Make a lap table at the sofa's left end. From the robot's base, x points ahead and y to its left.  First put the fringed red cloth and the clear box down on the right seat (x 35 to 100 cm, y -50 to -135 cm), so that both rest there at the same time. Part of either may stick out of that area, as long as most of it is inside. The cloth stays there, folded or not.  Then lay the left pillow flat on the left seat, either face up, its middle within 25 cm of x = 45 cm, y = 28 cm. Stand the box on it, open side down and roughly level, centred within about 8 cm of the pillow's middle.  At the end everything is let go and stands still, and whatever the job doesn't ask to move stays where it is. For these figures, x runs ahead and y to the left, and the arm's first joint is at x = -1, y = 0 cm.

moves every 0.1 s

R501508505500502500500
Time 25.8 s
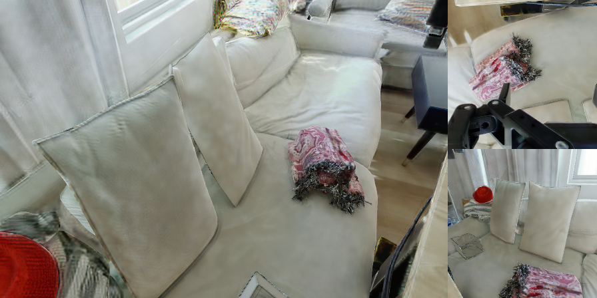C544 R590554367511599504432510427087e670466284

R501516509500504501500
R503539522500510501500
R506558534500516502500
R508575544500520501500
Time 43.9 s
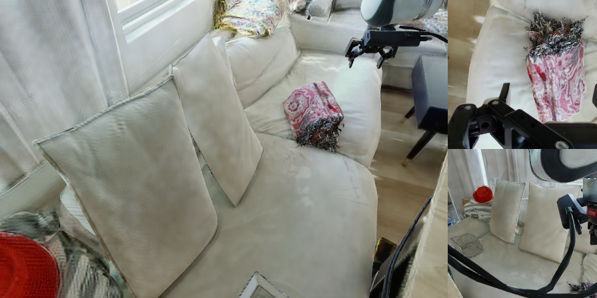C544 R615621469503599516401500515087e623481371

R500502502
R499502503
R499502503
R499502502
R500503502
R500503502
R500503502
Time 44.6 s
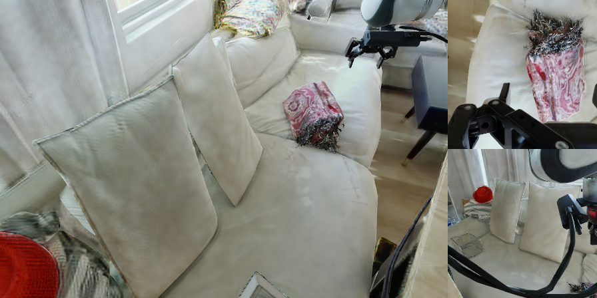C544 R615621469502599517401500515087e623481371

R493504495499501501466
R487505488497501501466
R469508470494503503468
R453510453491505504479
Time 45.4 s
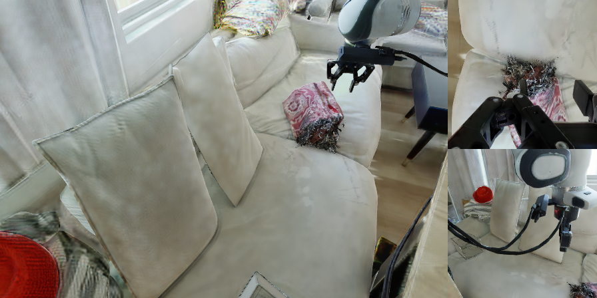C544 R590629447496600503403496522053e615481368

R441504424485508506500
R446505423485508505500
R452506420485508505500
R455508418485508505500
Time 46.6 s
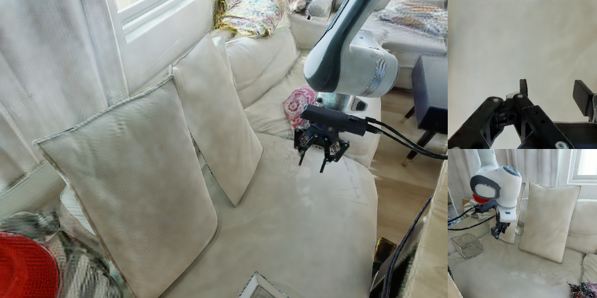C544 R552645373478591466411495545053e606484366

R485523413488506506500
R485523413488506507500
R485524413487506507500
R483524412487506508500
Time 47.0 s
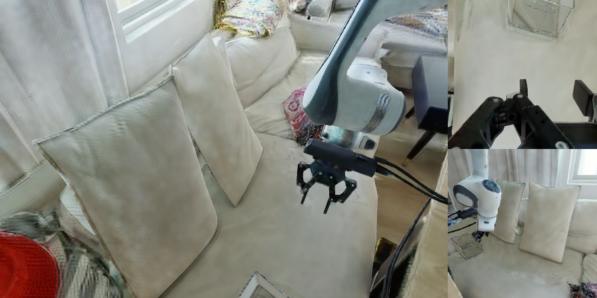C544 R549652345473586458413497550053e608496376

R480525412487507508500
R477526410486507509500
R475525412486508509500
R472524414486509510500
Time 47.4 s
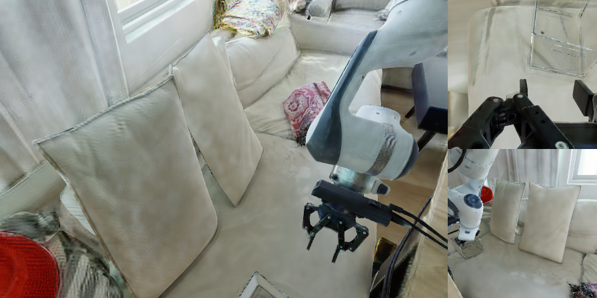C544 R548659321469581450415500553053e614521389

R471518433489508510500
R470513452491508509500e523588500
R471506477495507508500e515552497
R476502496497506505500
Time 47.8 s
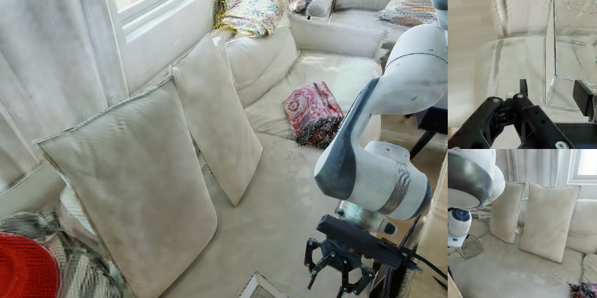C544 R545665300462573443417501556053e620551391

R482498506499505504500
R485496511500504503500
R486496510500503503500
R487496509500503503500
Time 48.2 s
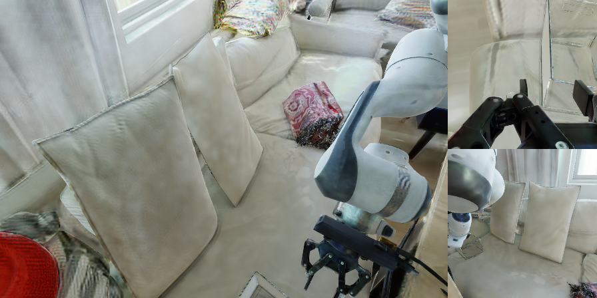C544 R543665301460573444418500558053e620553391

R490496507500502502500
R493496504
R495497502
R497497500
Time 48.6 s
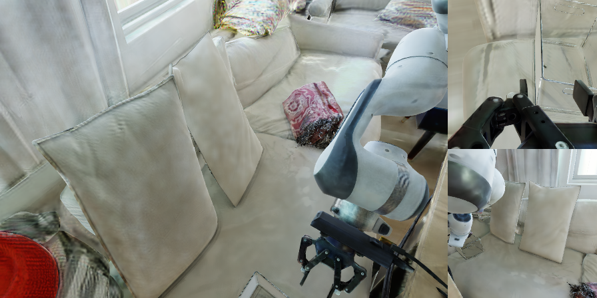C544 R541665303458573445420499559053e621553391

R498498499
hold
hold
hold
hold
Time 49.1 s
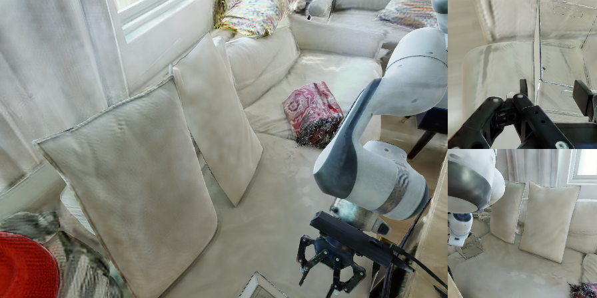C544 R540664302458572445420499559053e621553391

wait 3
R498506497
R495511493
R486524482500501499500
R479536471500503499500
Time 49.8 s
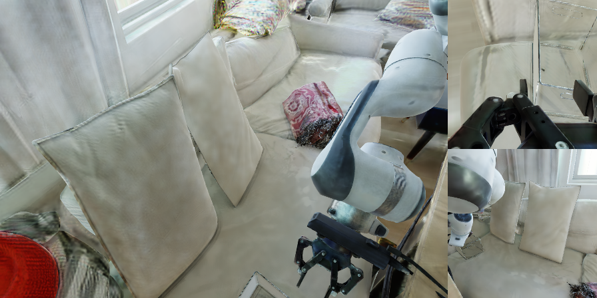C544 R538666301458572445420499559053e618554390

R476544465500503498500e461543474
R477548463501503498500e453537470
R481546467502502497500
R484541473502502498500
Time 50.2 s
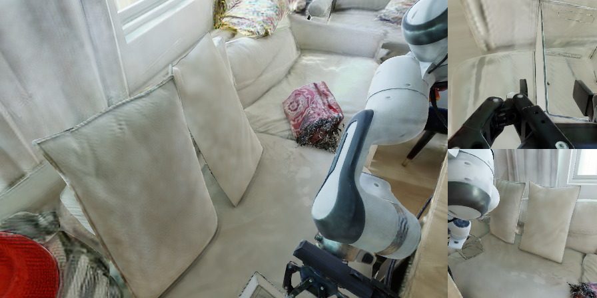C544 R531676291458571444420500560053e607562384

R487532483502502499500
R491526490502502499500
R495518496501502499460
R497512500501502500460
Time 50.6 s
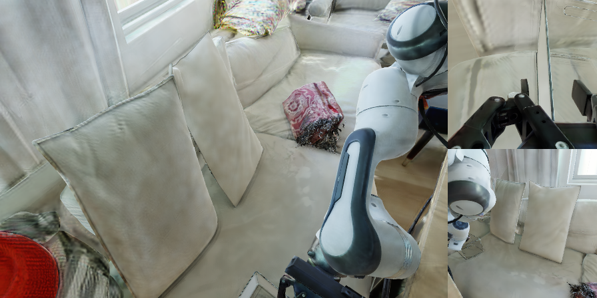C544 R528682287458572445420500560046e599564379

R499508500501502500460
R501507500500502500460
R502507499500501500470
R502507498500501500480
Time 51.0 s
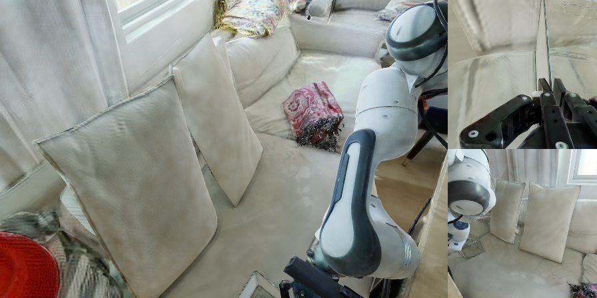C544 R528682288458572445421500561008e599564378

R501506498500501500490
R500505499
R500504500
R500504500
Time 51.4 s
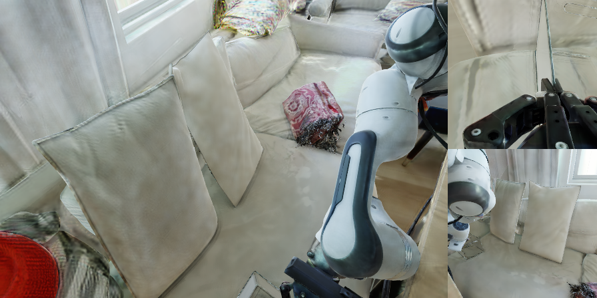C544 R528683287458572445421500561004e599564378

R500504500
R501504500
R501504500
R501504500
R501504499
R502504498
R503504498
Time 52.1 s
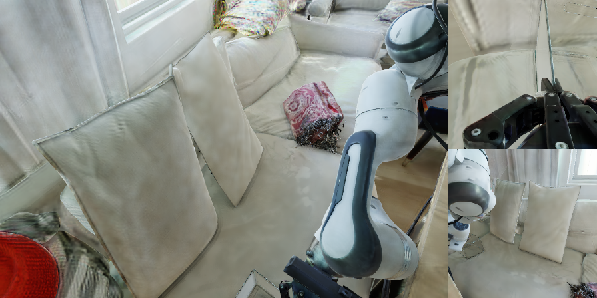C544 R527683288457572446421499561004e599564378

R503504497
R504503496
R504503496
R504503496
R504503496
R504503496
R504503496
R504503496
R504503496
R504503496
R504496499
R505488501
R508466509
R510444517
R512423526e508420527
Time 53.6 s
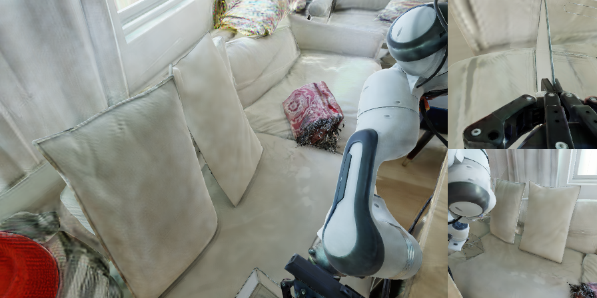C544 R528680290456573447423500564004e600562380

R512404533501497500496e512396529
R517399543503494500496
R524402548505492499496
R535414557508490497496
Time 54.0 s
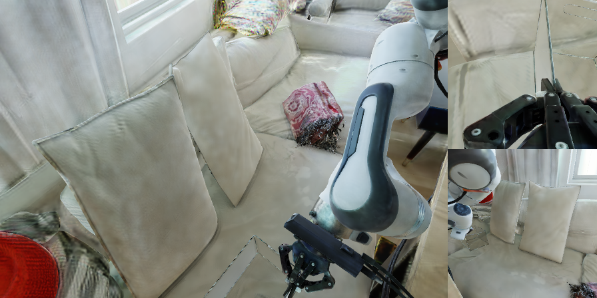C544 R526660303453573450425497566004e605542387

R542426563510489495496
R548439572513488493496
R551447578515487492496
R552454583518487491496
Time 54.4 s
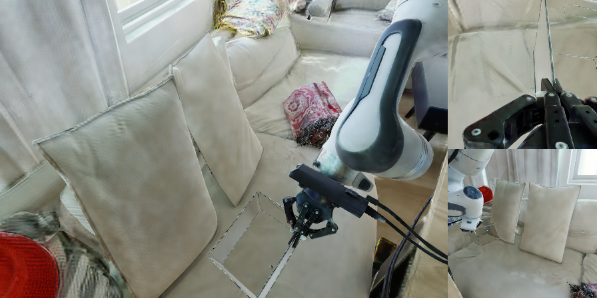C544 R532648327456578455422492562004e614515388

R553458586519486490496
R555462587520486490496
R555465587520486490496
R553466586520486490496
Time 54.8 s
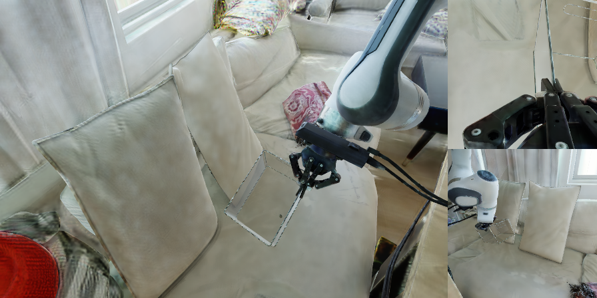C544 R541641355464587467417487555004e621492379

R551467586520486490496
R549468586519486491496
R547468585519487491496
R548470582519487491496
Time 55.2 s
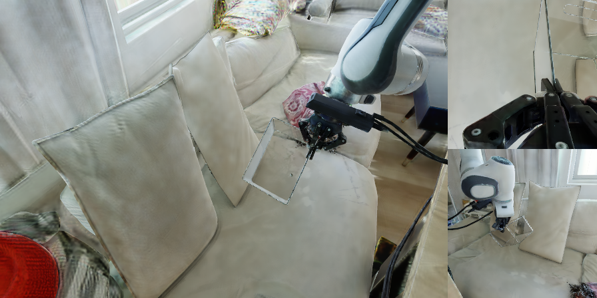C544 R553637384471594481413483545004e624481372

R547471580518488492496
R548472577517488492496
R548473575517488492496
R551475573516488492496
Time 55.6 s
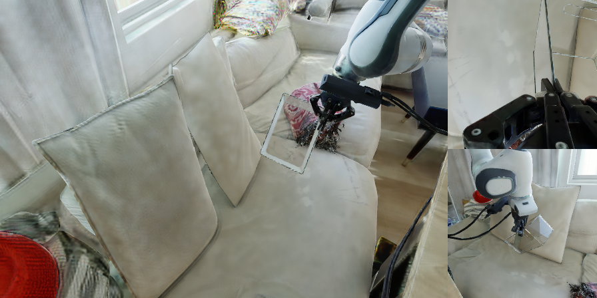C544 R567634410478597496409480536004e626479370

R551476572516489492496
R553477570516489493496
R553478570516490494496
R554480569517490495496
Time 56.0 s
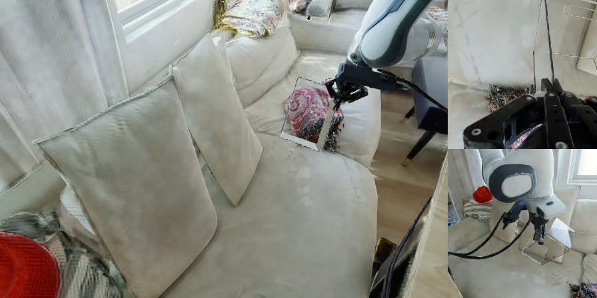C544 R584633433484598509405482526004e628480371

R555484569516490495496
R558488568516490496496
R560490568516490496496
R563492568516491496496
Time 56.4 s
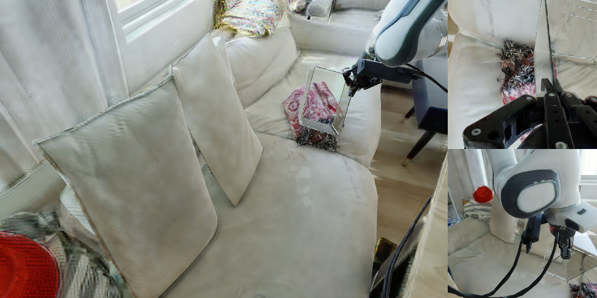C544 R604634453488597523403484517004e635484376

R565493568516491496496
R566493568516491497496
R566493569516491497496
R567492571517491497496
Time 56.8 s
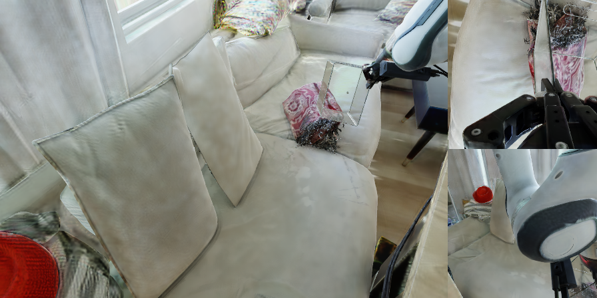C544 R627638471490593535401486508004e646494382

R566491573517491497496
R563491574517492497496
R561491576517492498496
R554496574517493498496
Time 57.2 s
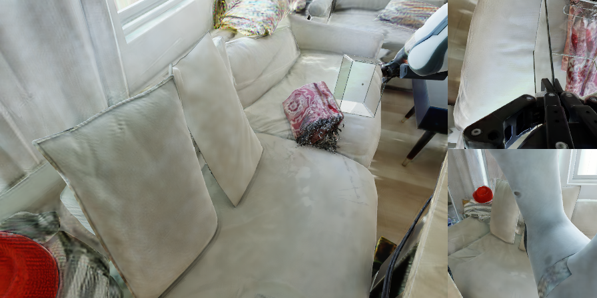C544 R650643487491588546401490501004e661508386

R548500572516493498496
R537511566513494499496
R526520561511495499496
R516529555508497500496
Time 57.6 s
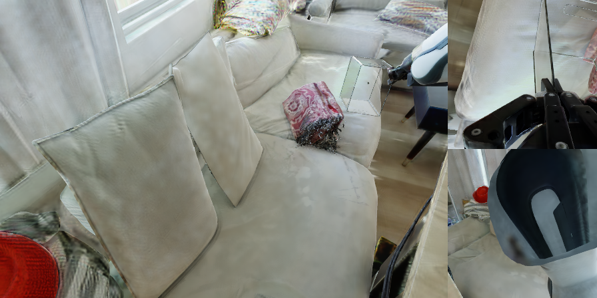C544 R663655499490584553401491495004e671528387

R510533552507498500496
R506522546506498500496
R505509542506499499496
R506490537506499499496
